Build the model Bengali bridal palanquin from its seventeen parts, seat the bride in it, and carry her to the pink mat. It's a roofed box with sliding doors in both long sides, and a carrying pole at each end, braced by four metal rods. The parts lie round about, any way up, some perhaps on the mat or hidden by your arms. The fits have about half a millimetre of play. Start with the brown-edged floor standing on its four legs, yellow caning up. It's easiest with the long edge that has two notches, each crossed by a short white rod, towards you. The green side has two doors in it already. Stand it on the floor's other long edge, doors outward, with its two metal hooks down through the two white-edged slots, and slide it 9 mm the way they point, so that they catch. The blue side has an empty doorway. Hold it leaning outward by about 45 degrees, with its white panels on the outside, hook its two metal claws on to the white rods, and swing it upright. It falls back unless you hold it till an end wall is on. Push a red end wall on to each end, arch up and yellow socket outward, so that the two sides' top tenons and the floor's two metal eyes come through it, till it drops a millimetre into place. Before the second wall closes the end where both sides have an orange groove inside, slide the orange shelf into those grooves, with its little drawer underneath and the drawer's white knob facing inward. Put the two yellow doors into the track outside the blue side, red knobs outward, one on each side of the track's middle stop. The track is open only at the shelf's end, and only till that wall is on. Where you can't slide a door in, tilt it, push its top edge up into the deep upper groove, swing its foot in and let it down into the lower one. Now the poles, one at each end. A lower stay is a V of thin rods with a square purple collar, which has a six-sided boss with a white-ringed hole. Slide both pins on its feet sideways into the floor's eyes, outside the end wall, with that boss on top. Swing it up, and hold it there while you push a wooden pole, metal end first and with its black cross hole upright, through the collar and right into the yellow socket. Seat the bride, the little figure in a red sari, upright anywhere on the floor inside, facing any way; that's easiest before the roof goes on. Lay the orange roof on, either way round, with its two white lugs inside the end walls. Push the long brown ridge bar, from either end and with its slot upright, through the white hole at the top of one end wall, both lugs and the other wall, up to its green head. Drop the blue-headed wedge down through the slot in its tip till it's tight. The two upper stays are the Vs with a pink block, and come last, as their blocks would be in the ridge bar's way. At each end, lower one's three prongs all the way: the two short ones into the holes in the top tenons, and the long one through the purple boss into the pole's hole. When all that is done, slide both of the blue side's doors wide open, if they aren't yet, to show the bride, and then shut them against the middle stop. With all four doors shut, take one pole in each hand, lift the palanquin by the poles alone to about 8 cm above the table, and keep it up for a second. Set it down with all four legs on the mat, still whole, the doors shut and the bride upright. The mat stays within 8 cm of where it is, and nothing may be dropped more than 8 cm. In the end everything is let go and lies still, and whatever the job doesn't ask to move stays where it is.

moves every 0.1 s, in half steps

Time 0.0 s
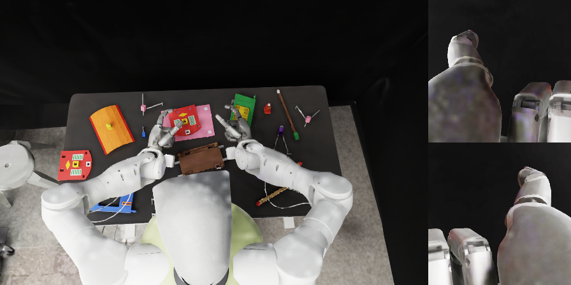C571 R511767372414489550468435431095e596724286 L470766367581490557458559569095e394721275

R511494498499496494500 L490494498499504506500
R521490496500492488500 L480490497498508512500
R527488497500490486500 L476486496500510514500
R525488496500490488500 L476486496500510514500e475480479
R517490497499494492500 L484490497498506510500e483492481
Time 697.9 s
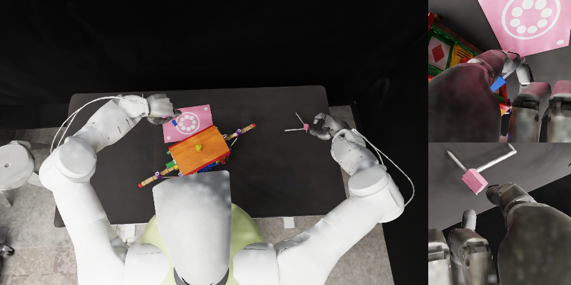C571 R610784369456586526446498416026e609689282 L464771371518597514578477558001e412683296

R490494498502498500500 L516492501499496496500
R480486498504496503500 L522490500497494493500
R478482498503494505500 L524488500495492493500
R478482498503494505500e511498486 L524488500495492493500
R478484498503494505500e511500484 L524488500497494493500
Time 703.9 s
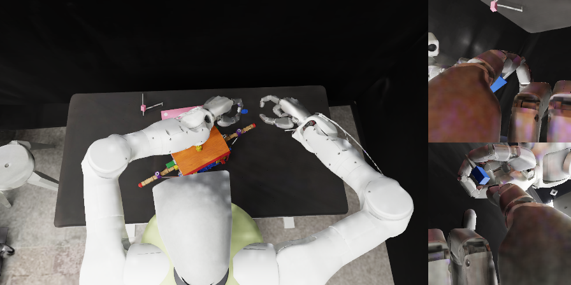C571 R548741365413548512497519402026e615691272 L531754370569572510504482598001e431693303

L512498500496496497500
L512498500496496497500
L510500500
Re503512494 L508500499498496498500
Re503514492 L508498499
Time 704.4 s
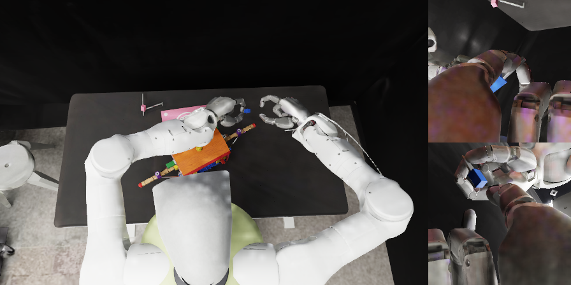C571 R548741365413548512497519402026e616692272 L534754370570571511500484599001e432694304

L508498499499498496500
L508498499
L508500499
L508500499498496498500
L508500499
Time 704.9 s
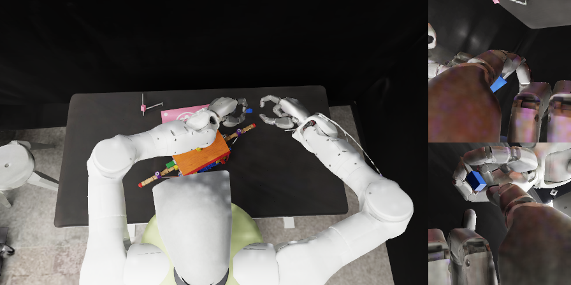C571 R548741365413548513497519402026e616693272 L536754370571569512498485599001e433695304

L508498499
L506498501498498498500
Re503512494 L506500501
Re503514492 L508500499498498498500
L508498499
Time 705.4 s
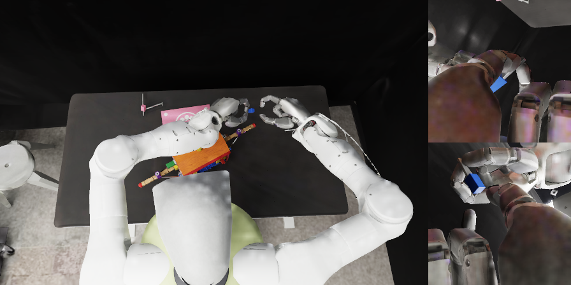C571 R548741365413548513497519402026e616695271 L538753370572568512496487599001e434696304

hold
hold
hold
hold
hold
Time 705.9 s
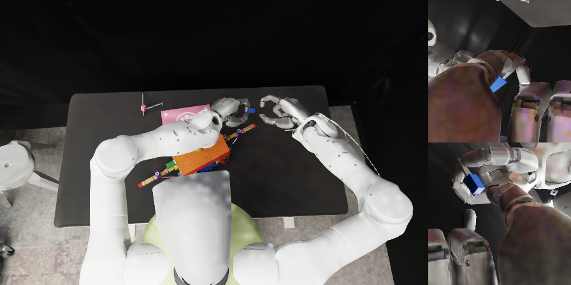C571 R548741365413548513497519402026e616695271 L538753370572568512496487599001e435696304

hold
hold
R493504503498502500500
R489506504496502499500
R487506504496502501500
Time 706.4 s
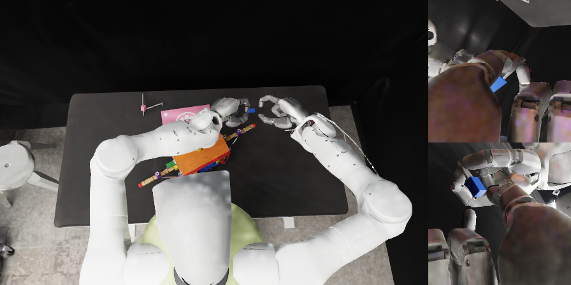C571 R547742366414549512496517402026e616695272 L538753370572568512496487599001e435696304

R487506504
R491504503498502500500
R493502503
R491502505498502502500
R491504505
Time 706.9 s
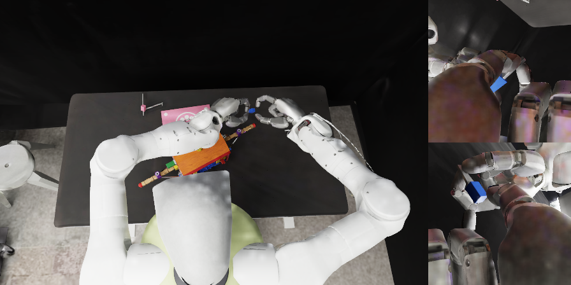C571 R545743366414549512494515401026e615695273 L538753370572568512496487599001e435696304

R491504503
R491502503
R493502503498500500500e500512500
R493502503e500512498
R496504501
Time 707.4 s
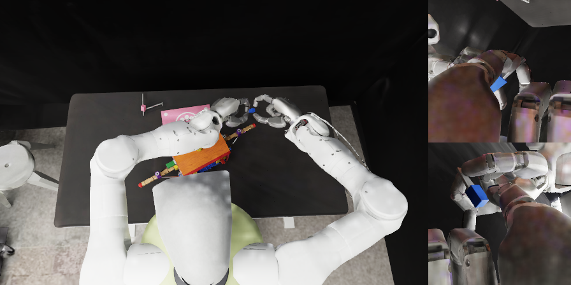C571 R543744367414549512494514401026e615697273 L538753370572568512496487599001e435696304

R494504501
R494504501
R494502501
R494502501
R493504503
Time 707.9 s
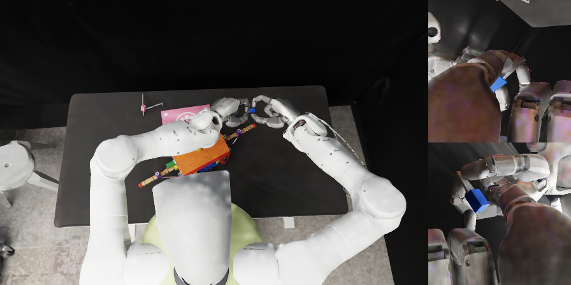C571 R541745367414549512494514401026e614697274 L538753370572568512496487599001e435696304

R493504503
R494502501
R498502502500502502473
R500500502500502502473
R500500500500500500492
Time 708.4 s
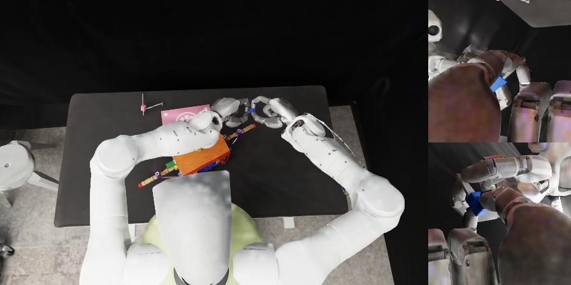C571 R540745367413549512494514401011e614698275 L538753370572568512496487599001e435696304

R500500500500500500492
R500500500500500500492
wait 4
L500500500500498500519
L500500500500498500519
L500500500500500500513
hold
hold
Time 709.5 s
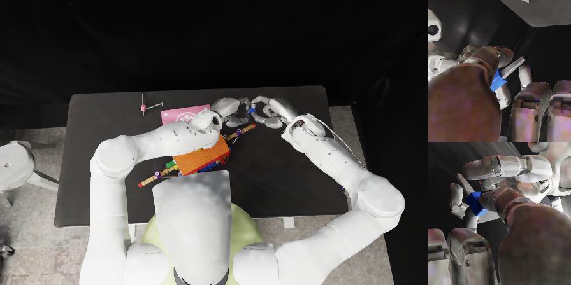C571 R540745367413549512494514401011e614698275 L538753370572568512495487599017e434696304

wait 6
L490492498
L482484497
L478480498
L478480498
L482484499
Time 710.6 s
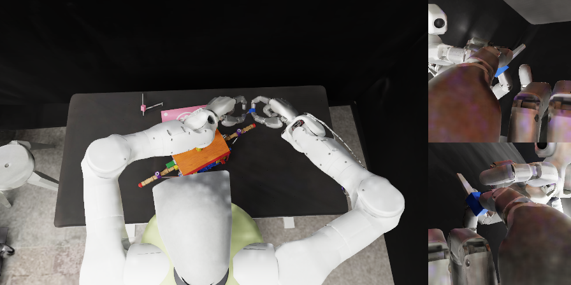C571 R540745367413549512494514401011e614698275 L534750369572568512495487599017e430693303

L480488500
L476490500500498500500
L473488501500496498500
L473488501
L473490501500496500500
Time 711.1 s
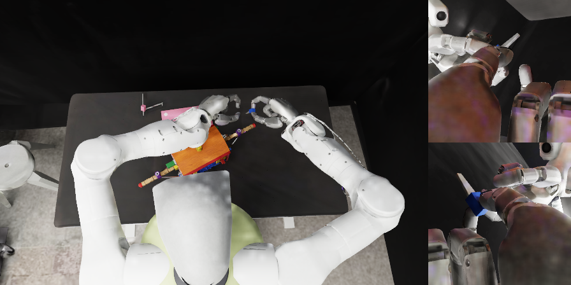C571 R540745367413549512494514401011e614698275 L527746369572568514493487599017e424690302

L482494501
R494500497501498496492 L481498505500496500505
R489502494499494494492 L477502506500494498505
R487504492499492494492 L473504505498492498500
R487504492499492494492e500506500 L471506505498492500500
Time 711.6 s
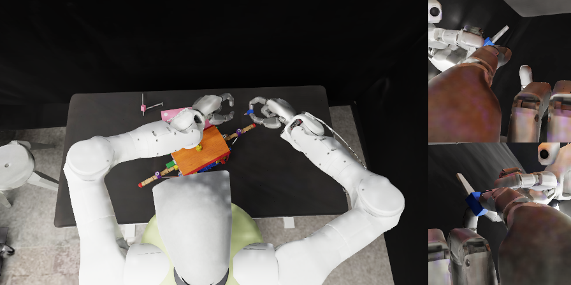C571 R538746366415552508498513401011e613697275 L521746370572567517488488598021e420690301

R487504492499492492492e500506500 L470506507500492500500
R487504492499494492492 L472504507500492498500
R487502492501494494492 L473504505498492498500
R491502494501494496492 L479506504498494500500
R489502492499494494492 L479506504500494500506
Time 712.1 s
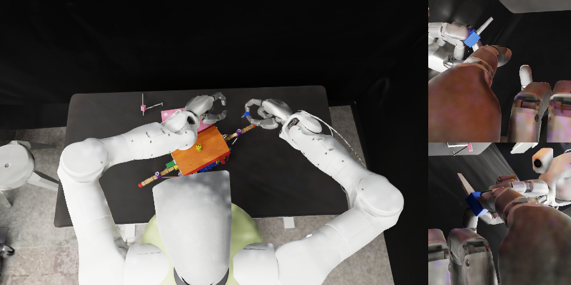C571 R535746364418557503505513401011e613697276 L515747371571566522481488597022e416690299

R487504492499492492492 L475504504500494498506
R487504492501492492492 L473504505500492498500
R487502492501494494492 L473506505498492500500
R487502492499494494492 L473506505498492500500
R487504492499492492492 L473506505500492498500
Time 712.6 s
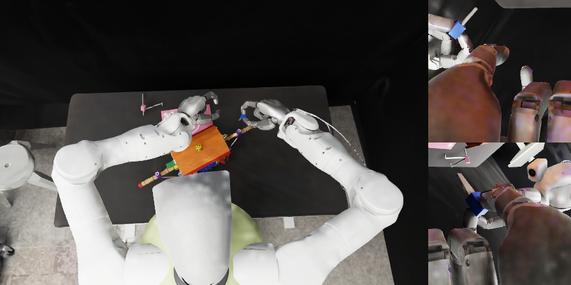C571 R532747362421562499512513401011e612697277 L508748373571566526475489596026e413690298

R487504492499492492492 L472506507500492498500
R491502494499494494492 L479506504
R489502494501494494492 L479504504498494500500
R487504492501494494492 L475504504498492498500
R487504492499494494492 L473506505500492498500
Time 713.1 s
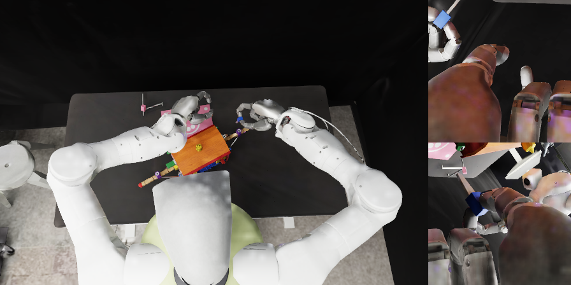C571 R529748359426567493519511403011e611695279 L501749374570565531468490594026e409691296

R487504492499492494492 L473508505500494500500e493492495
R487504492499492492492 L473506505498494500500e492490497
R487504492499492492492 L472502507500492498500
R487504492501492494492 L473504505500492498500
R491502494501494494492 L479506504
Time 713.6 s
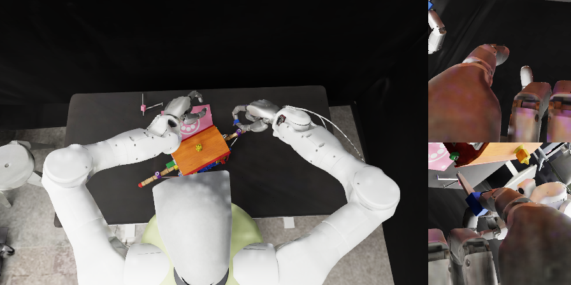C571 R526749357431571488527510404011e610694281 L494751376568564535462491592026e407690294

R491502494499494494492 L479506504498494500500
R487502492499494494492 L475508504498492500500
R487504492501494494492 L473508505500492498500
R487504492501492492492 L473508505500492498500
R487504492499492492492 L473508505498492500500
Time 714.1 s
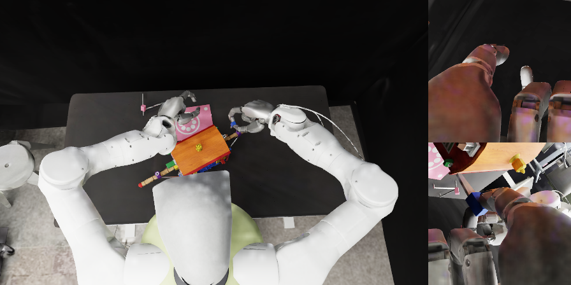C571 R523749355436575484533508406011e609693282 L488752377567564539456492589026e405691293

R487504492499494492492 L473508505498492500500
R487504492499494492492 L473508505500494498500
R489502494501494496492 L479508504500496498500
R491502494501494496492 L479508504498494500500e498496498
R489504492499494494492 L477508504498492500500e496496497
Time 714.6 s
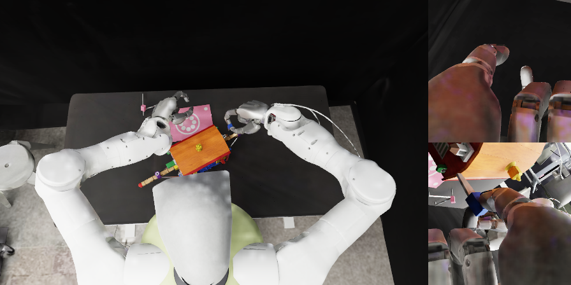C571 R520750353441578480539506408011e607692285 L481755378564564542450493586026e402691291

R487504492499492492492 L477506506500492498500
R487506492501492492492 L473510505500494498500
R487504492501492494492 L473510505500494498500
R487504492499494494492 L475510506500492500500
R487504492499494492492 L475510506498492500500
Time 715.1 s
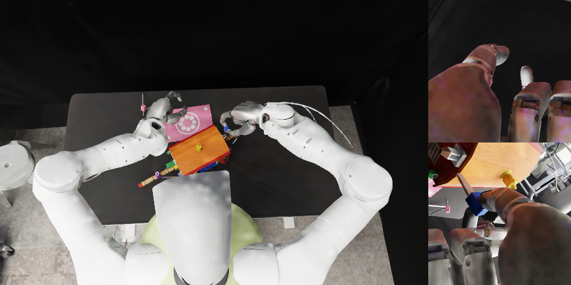C571 R516751351448582476545503411011e605691287 L474757380562563547444494583026e401692290

R491504494501494494492 L479508502
R496504497 L479508502500494498500
R498506500 L477512504500494498500
R498508500 L475512506498494500500
R498508500500498498492 L475512506498492500500
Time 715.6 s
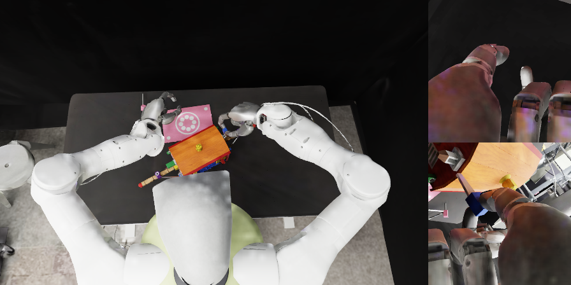C571 R515753350450583475547502412011e604691288 L468759381560563550439495579026e399694289

R498508500 L475512506500492498500
R498508498 L475512504500494498500
R500508500 L475512504498494500500
R500506500 L481510505498494500500
L481510505500494498500
